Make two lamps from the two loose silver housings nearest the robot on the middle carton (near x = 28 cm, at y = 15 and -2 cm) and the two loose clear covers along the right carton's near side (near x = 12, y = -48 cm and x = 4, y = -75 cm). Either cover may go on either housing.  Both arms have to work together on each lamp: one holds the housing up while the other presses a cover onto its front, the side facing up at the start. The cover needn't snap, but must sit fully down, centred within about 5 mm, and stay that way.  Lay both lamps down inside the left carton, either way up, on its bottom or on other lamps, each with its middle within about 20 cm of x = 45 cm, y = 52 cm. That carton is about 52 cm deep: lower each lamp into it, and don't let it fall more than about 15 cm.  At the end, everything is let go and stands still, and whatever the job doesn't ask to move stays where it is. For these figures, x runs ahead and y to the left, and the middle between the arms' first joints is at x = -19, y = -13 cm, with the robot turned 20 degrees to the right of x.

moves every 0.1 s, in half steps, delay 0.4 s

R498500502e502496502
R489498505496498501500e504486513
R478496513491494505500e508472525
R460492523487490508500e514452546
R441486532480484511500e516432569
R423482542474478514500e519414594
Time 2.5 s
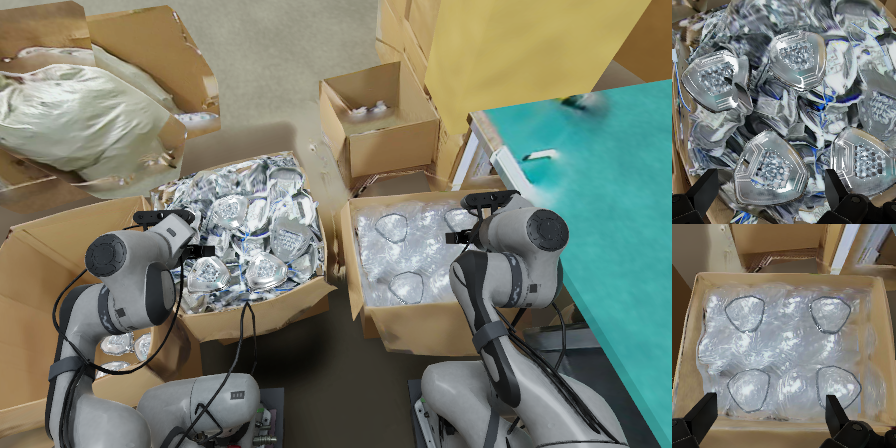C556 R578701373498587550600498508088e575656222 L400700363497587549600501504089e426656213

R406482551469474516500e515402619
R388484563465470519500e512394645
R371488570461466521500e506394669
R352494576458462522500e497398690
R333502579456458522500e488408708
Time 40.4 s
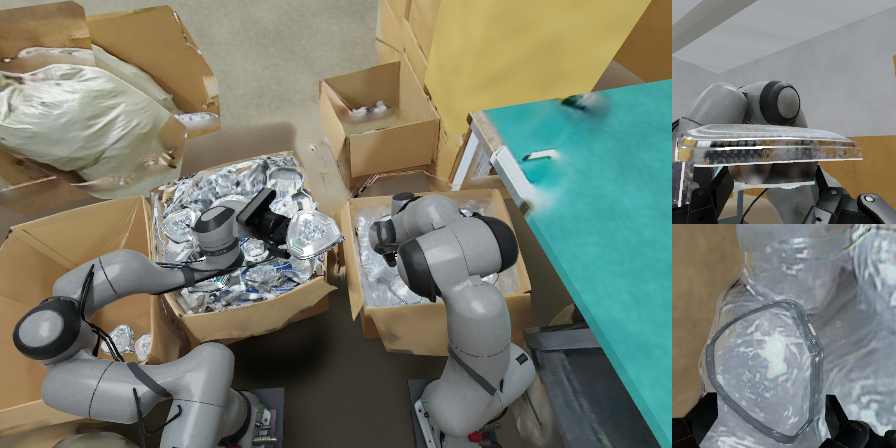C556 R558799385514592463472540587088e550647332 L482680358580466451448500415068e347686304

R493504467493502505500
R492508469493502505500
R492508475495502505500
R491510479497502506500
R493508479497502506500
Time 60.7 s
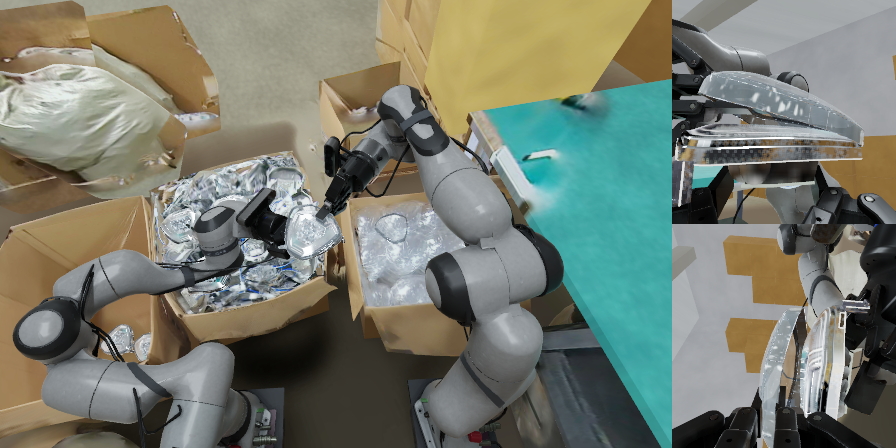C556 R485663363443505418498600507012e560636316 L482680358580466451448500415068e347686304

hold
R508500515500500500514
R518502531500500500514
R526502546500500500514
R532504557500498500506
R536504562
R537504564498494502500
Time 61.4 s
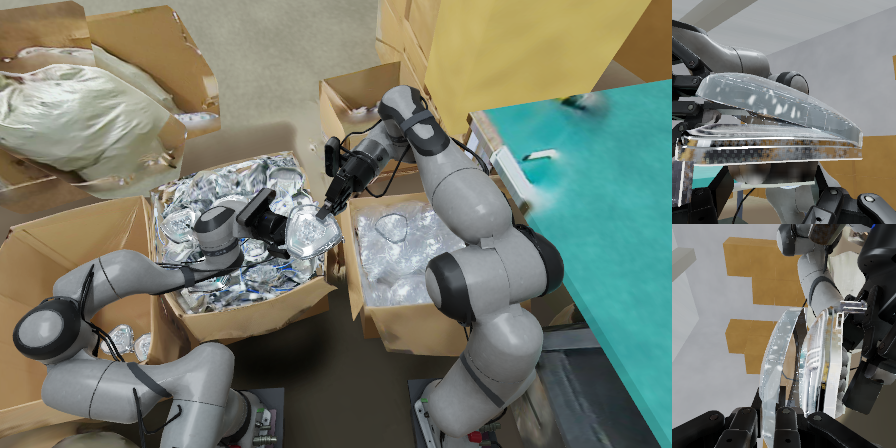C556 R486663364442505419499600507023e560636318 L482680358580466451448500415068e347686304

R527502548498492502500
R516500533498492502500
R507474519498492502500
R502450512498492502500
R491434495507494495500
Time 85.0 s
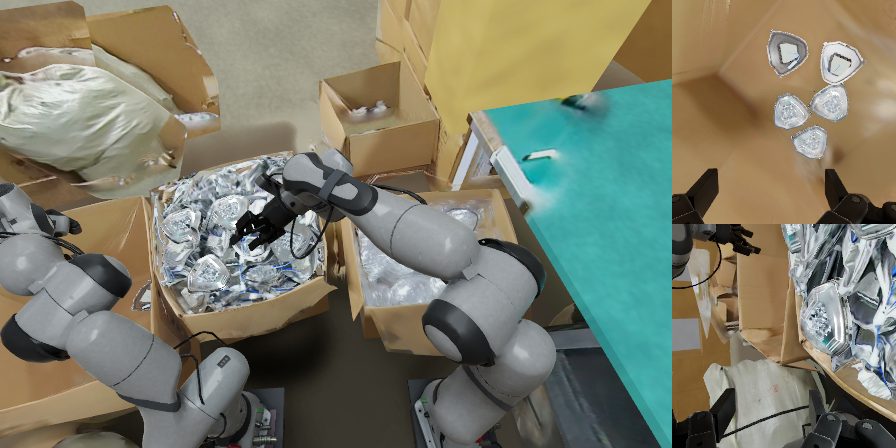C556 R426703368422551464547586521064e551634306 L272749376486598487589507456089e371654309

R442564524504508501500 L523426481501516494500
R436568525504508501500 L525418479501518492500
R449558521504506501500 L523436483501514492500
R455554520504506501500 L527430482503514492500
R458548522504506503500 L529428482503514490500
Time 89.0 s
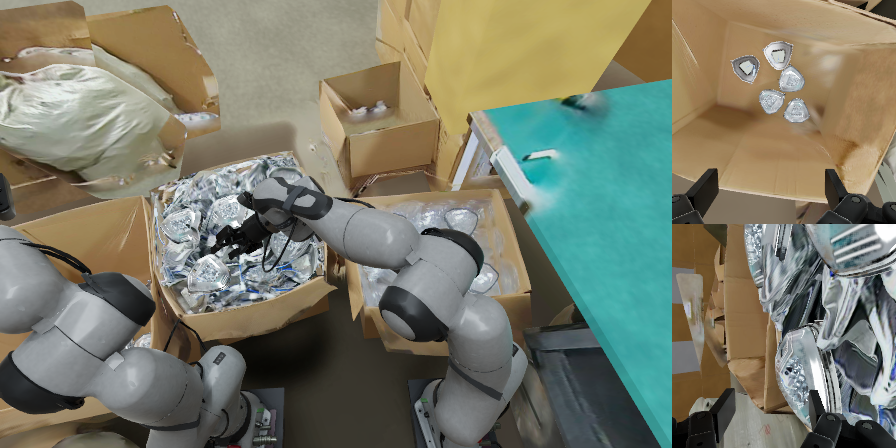C556 R407724374418550471546587518064e537643316 L294680354487599494555502417089e398632289

hold
L502498498
L502498498
L504498499
L504498499
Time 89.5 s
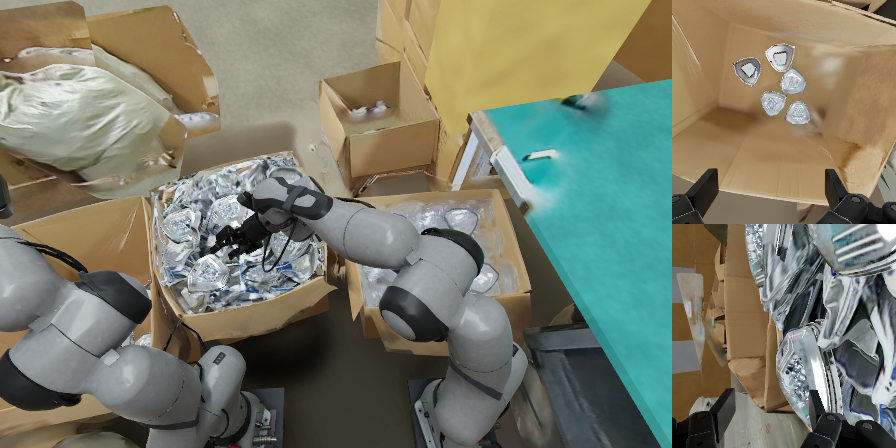C556 R407724373418550470546587518064e537643316 L293680355488599494555502417089e397633290

L505498497
L504498499
L504498499
L502498498
L503500496
L503500496
L501502496
L501502496
L500504498
L500504498
hold
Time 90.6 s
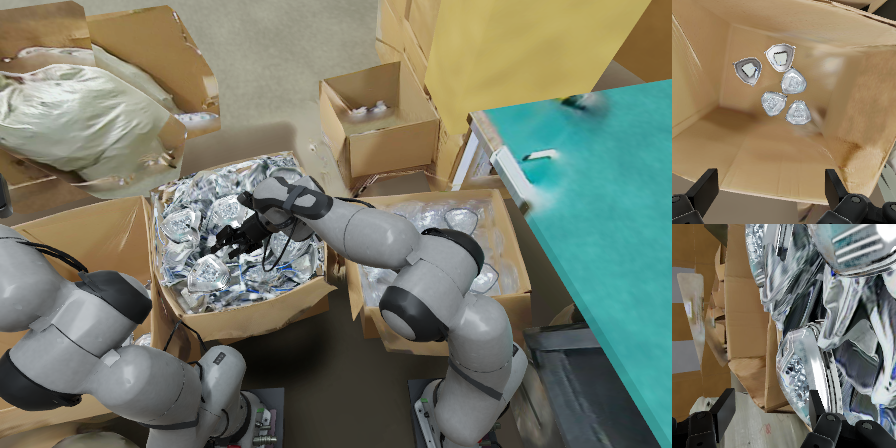C556 R408724373418550470546587518064e537643316 L293680355488599494555502417089e397633290

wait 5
R495530495
R489560492
R487562494
R482574497
R479576505
R479560509
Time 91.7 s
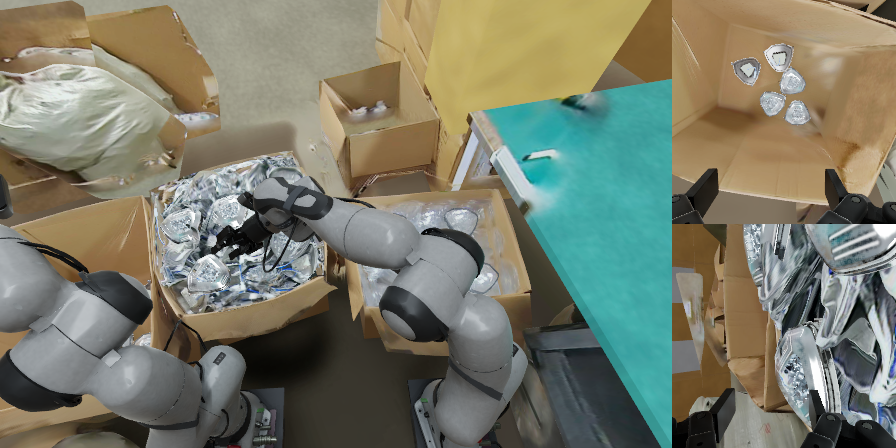C556 R408727372419550470547586517064e536644317 L294680355488599494555502417089e397632290

R478550511506504503500
R476542511506504503500
R465530507506504503500
R455524504506504503500
R453518505506504503500
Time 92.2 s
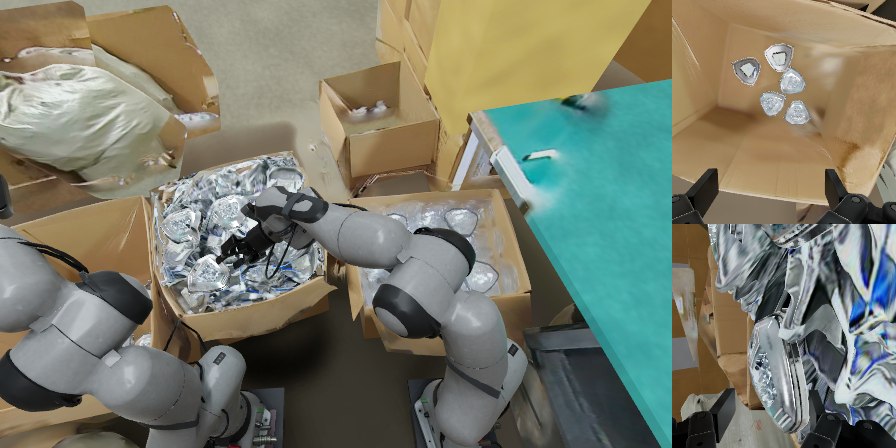C556 R408737371420550468548586517064e534646318 L294680355488599494555502417089e397632290

R451514507506504503500
R452512509506504503500
R454512512504504503500
R456512514504504503500
R456512514504506503500
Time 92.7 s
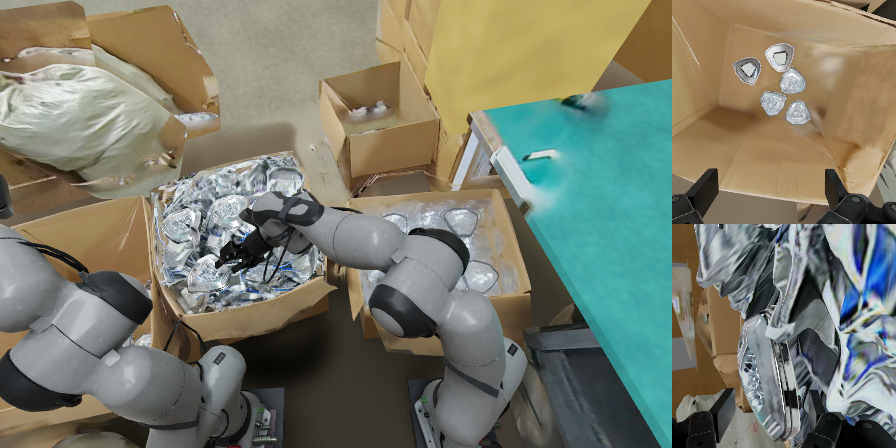C556 R405739368420551468548586517064e532648319 L293680355488599494555502417089e397632290

R456512514502506502500
R460512514502506502500
R465512515502506502500
R469512518502506502500
R473510518502506502500
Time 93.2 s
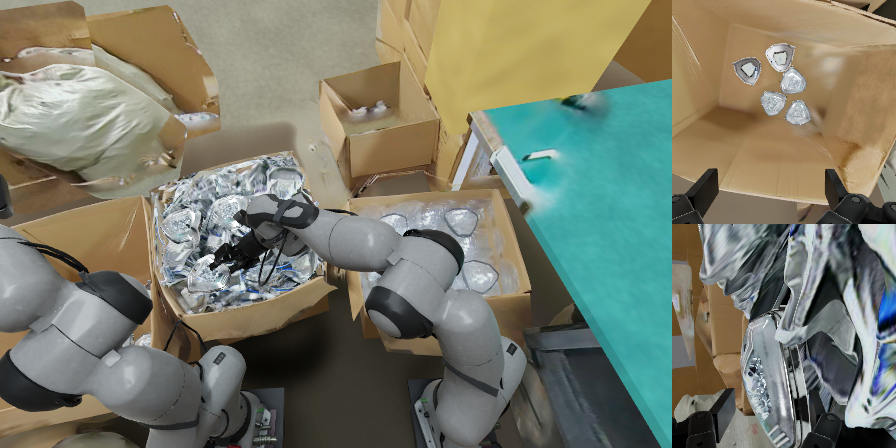C556 R402739368420551468547586518064e531649319 L293680355488599494555502417089e397632290

R473510516502506502500
R473510516502506502500
R476510513
R482508510
R491506507
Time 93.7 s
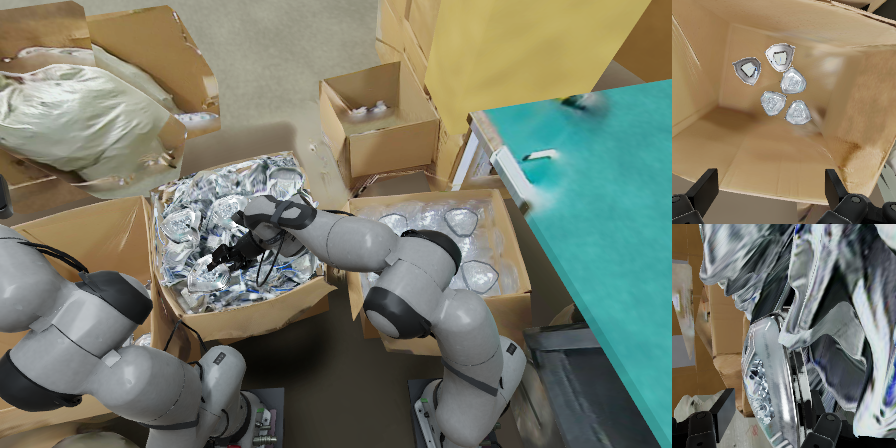C556 R400740368419550469547586518064e530650319 L293680355488599494555502417089e397632290

R496504501
R496504497
R499504496
R499504496500500500460
R499504496500500500460
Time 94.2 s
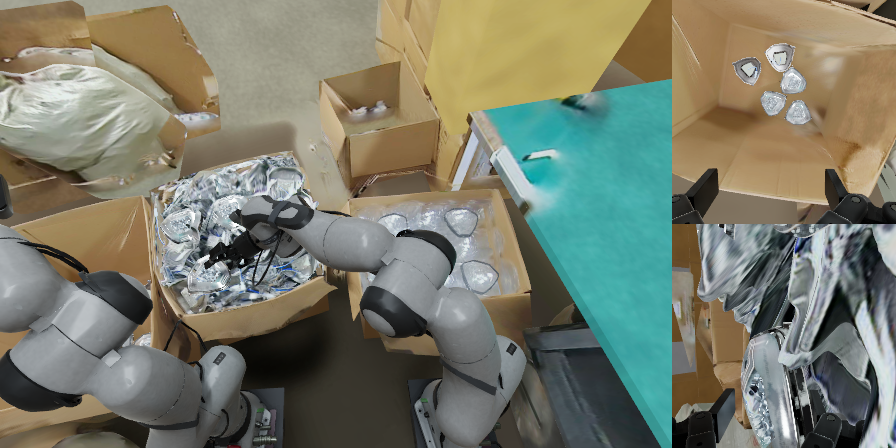C556 R398740370419550471547587518064e529651320 L293680355488599494555502417089e397632290

R497502495500500500460
R501500496500498500460
R504494503502500500460
R507492505502500500468
R512498502500498498472
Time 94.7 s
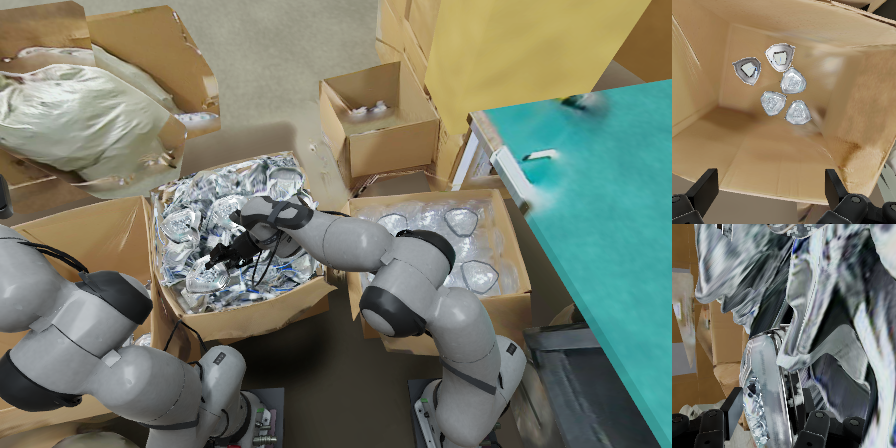C556 R397742369419550471547587517042e528651320 L293680355488599494555502417089e397632290

R512502500500498498473
R512502500500498498473
R512502500
R512502500
R512502498
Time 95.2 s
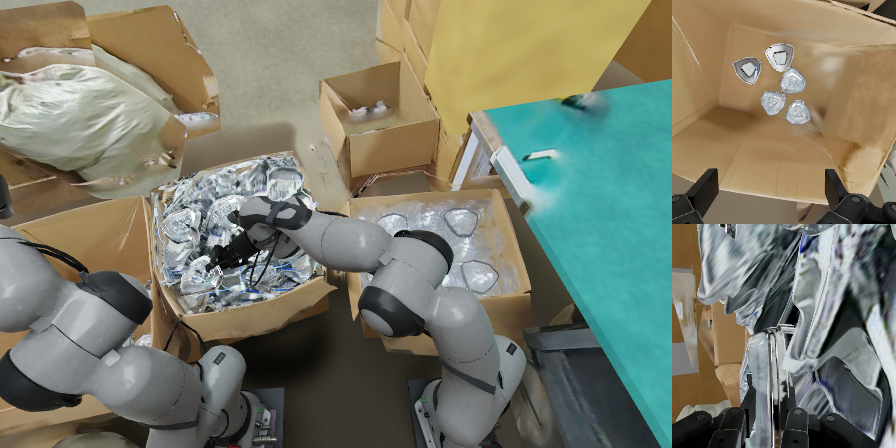C556 R396741370418549471546587517027e528652321 L293680355488599494555502417089e397632290

R511504495
R511504493
R509504493
R507504493
R505506493
R503506494
R501506494
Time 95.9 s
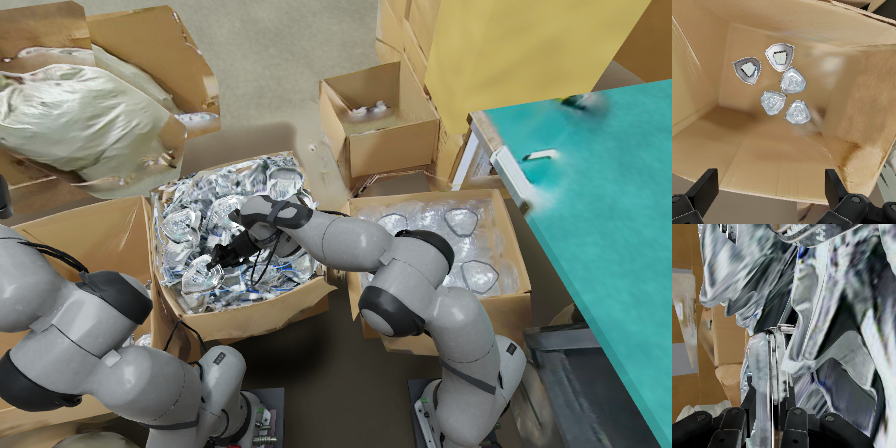C556 R397740370418550471546587518026e528651321 L293680355488599494555502417089e397632290

R501506496
R501506496
R501506496
R501492496 L521498505503502494500
R500480498 L541498510506502489500
R500454498 L570496518509502481500
R500428500 L598492522514504474500
R498422500 L596490520512504473500
R511410508495510505476 L605488517514504474500
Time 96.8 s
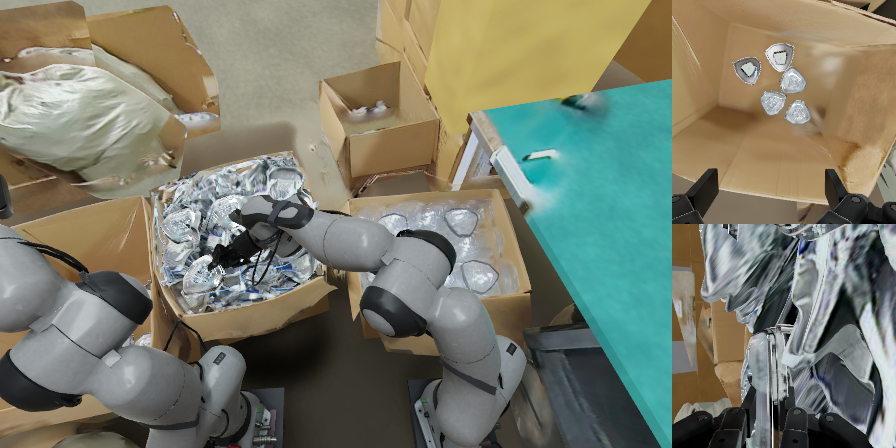C556 R398739369419550470547586519026e529650320 L294680355489599495555502417089e398632289

R527406512495514507479 L609488518514504472500
R538402516494516511481 L618490521514504470500
R553404524494522515483 L620490521515506468500
R563406527493526521484 L622490521515506468500
R571414528495528523484 L622488521517506468500
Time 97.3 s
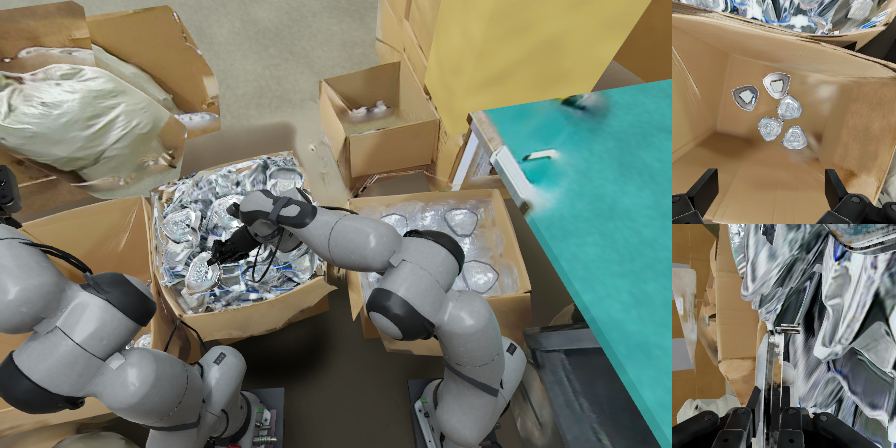C556 R402730370419551472547586520017e534646316 L309679360503600502555501416089e401631288

R551432521497522520484 L593490513514504476500
R553436522499522520490 L593490513514504476500
R555432524499522520490 L599490516514504474500
R563428529499526524490 L610488520514504472500
R547436525499522520490 L589488513511504477500
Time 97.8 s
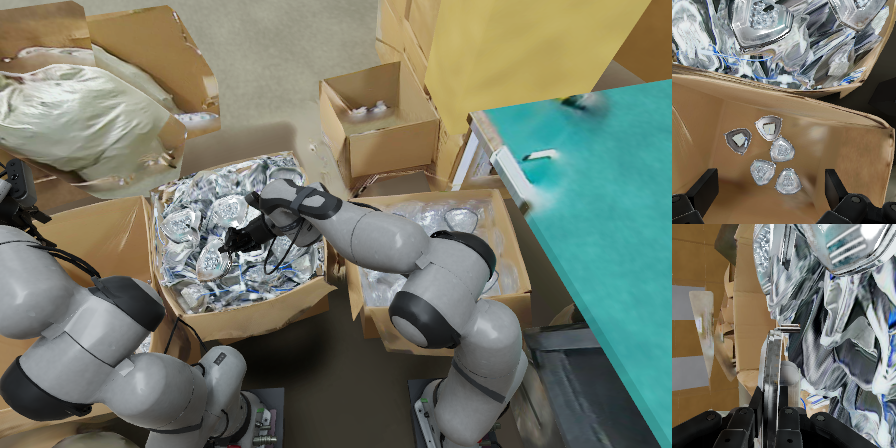C556 R414719375413544480543590513016e543638311 L325678364519598510553499415089e406630286

R551432527501522520490 L593488513511504477500
R555428528501522522490 L599488514514504474500
R562422533501526524490 L610486520516504470500
R549432527499520522490 L589488513513502478500
R553428528501520522490 L591488513513502478500
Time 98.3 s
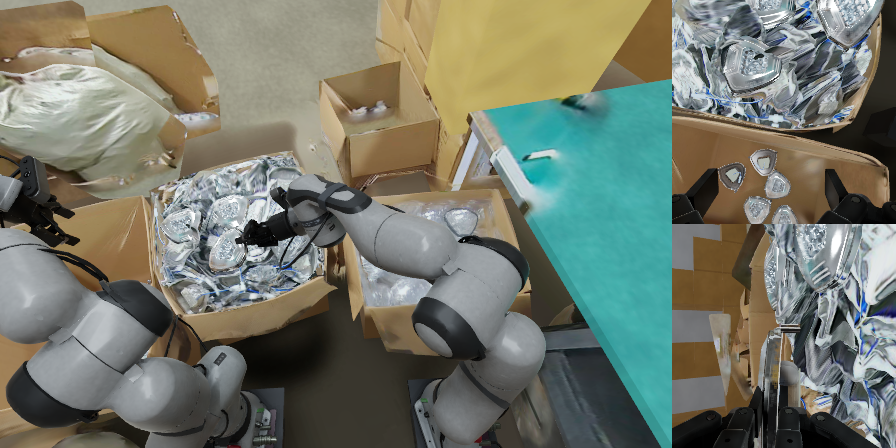C556 R426714379408538490537593508016e552634305 L339678367531594516551497414089e410629284

R555424528501522524490 L597486514514502474500
R564420533500524526490 L611486518516502470500
R547428527501520522490 L587486512512502475500
R552426530501520522490 L589486513514502476500
R556424532501522524490 L595484514514502474500
